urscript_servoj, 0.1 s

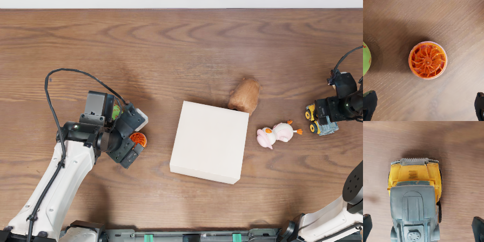R joints -26 106 76 -52 -5 -34, 337 -396 77, 18 1 -98, 14 -99 1, 90. L joints -11 77 47 -45 12 33, 257 174 87, 23 -23 -95, -69 -73 1, 88. Camera 34 34 879, 33 -1 -94, -1 -100 1
servoj([-0.4511, 1.8445, 1.3235, -0.9016, -0.0884, -0.5897]) # right
rq_move(2) # right
servoj([-0.1849, 1.3394, 0.8193, -0.7798, 0.2019, 0.5705]) # left
rq_move(10) # left

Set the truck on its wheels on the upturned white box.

servoj([-0.4421, 1.8850, 1.2390, -0.7959, -0.1034, -0.6166]) # right
rq_move(1) # right
